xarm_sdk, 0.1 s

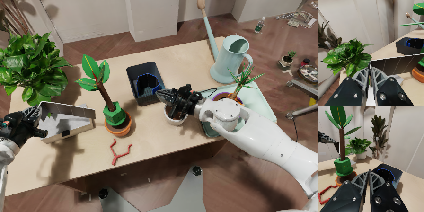R 494 -84 201, 65 73 -23, 75 -67 0, 0. L 499 339 233, 88 -28 -38, -39 -87 -28, 3. Camera 104 0 817, 48 -10 -87, -20 -98 0
right.set_servo_cartesian([494.4, -84.5, 201.3, 179.1, -76.7, 49.2])
right.set_gripper_position(0)
left.set_servo_cartesian([498.8, 339.1, 232.9, -143.2, -61.9, -57.7])
left.set_gripper_position(30)

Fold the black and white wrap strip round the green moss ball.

right.set_servo_cartesian([494.4, -84.4, 201.2, 179.0, -76.7, 49.2])
left.set_servo_cartesian([506.2, 337.3, 232.6, -148.2, -62.7, -53.3])
left.set_gripper_position(0)
